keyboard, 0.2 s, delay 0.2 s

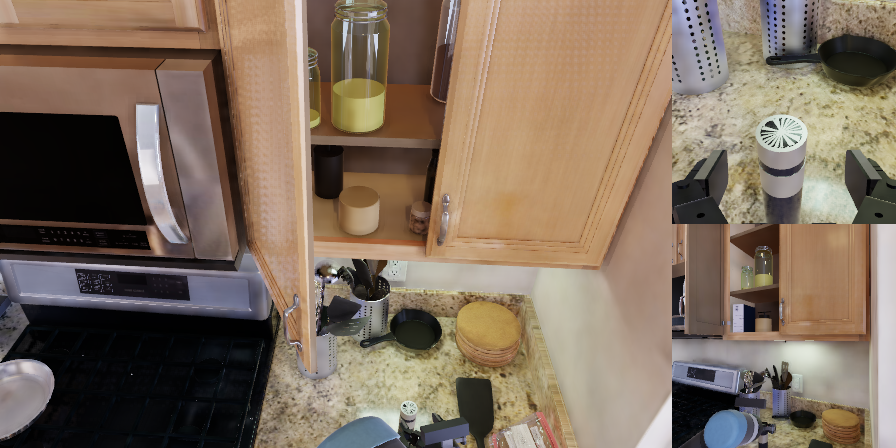R 187 1050 653, -21 46 86, 97 1 24, 66. Camera 1214, 0 60 80, 100 0 0

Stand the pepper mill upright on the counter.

-
